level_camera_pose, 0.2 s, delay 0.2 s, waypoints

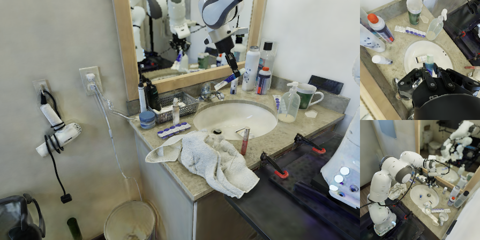R 255 317 937, 45 88 -13, -9 -10 -99, 30. Camera 503, -1 51 86, 100 1 0
R564579484545588487491490401030

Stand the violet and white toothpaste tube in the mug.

R587572484562577487489491401000
